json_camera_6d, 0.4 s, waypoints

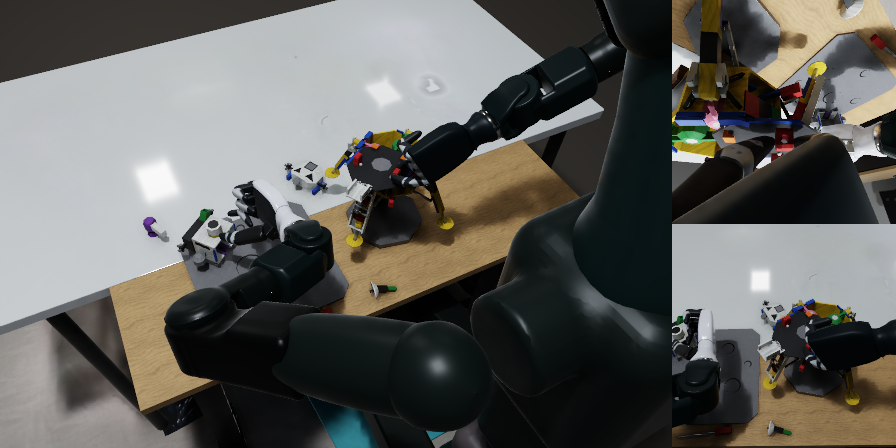R 103 -87 956, -63 31 72, -41 65 -64, 15, tips -31 64 213, -23 97 206, -28 67 143, -46 80 131, -69 89 130. L -206 -2 1030, -85 14 51, 22 -78 58, 41, tips 5 61 219, 0 122 214, 16 73 153, 34 84 140, 58 94 142. Camera 901, 0 -63 -78
{"right": {"position": [0.103, -0.087, 0.956], "rotation": [0.665, 0.691, 0.284, -0.408, 0.654, -0.637], "gripper": 0.015, "thumb": [-0.031, 0.064, 0.213], "index": [-0.023, 0.097, 0.206], "middle": [-0.028, 0.067, 0.143], "ring": [-0.046, 0.080, 0.131], "little": [-0.069, 0.089, 0.130]}, "left": {"position": [-0.206, -0.002, 1.030], "rotation": [-0.482, -0.604, -0.634, 0.223, -0.785, 0.578], "gripper": 0.041, "thumb": [0.005, 0.061, 0.219], "index": [0.000, 0.122, 0.214], "middle": [0.016, 0.073, 0.153], "ring": [0.034, 0.084, 0.140], "little": [0.058, 0.094, 0.142]}}

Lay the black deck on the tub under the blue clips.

{"right": {"position": [0.110, -0.095, 0.963], "rotation": [0.671, 0.685, 0.285, -0.408, 0.662, -0.629], "gripper": 0.000, "thumb": [-0.031, 0.064, 0.213], "index": [-0.023, 0.097, 0.206], "middle": [-0.028, 0.067, 0.143], "ring": [-0.046, 0.080, 0.131], "little": [-0.069, 0.089, 0.130]}, "left": {"position": [-0.206, -0.001, 1.030], "rotation": [-0.482, -0.605, -0.634, 0.223, -0.785, 0.578], "gripper": 0.041, "thumb": [0.006, 0.062, 0.219], "index": [0.001, 0.121, 0.214], "middle": [0.016, 0.073, 0.153], "ring": [0.034, 0.084, 0.140], "little": [0.058, 0.094, 0.142]}}
